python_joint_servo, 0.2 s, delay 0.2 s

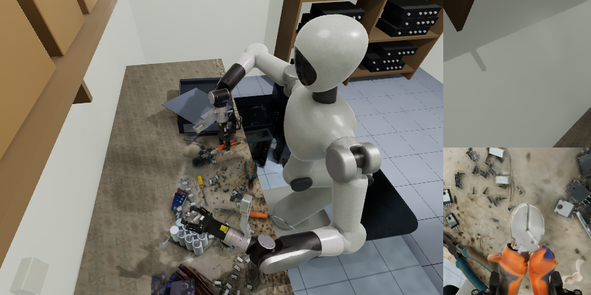R joints 88 67 -98 -113 148 59 -40, 326 -166 120, -4 38 -92, 33 -87 -37, 53. L joints 1 29 -10 -102 -10 -8 -37, 516 246 261, 82 -56 10, -46 -75 -47, 69. Camera 468 596 990, -11 -65 -75, -99 16 0
right.servo_j([1.537, 1.170, -1.710, -1.967, 2.577, 1.021, -0.700])
right.gripper.move(0.053)
left.servo_j([0.015, 0.501, -0.181, -1.772, -0.175, -0.141, -0.653])
left.gripper.move(0.069)

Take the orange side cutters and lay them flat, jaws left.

right.servo_j([1.495, 1.123, -1.668, -1.821, 2.459, 1.107, -0.301])
right.gripper.move(0.011)
left.servo_j([-0.004, 0.504, -0.124, -1.663, -0.078, -0.515, -0.687])
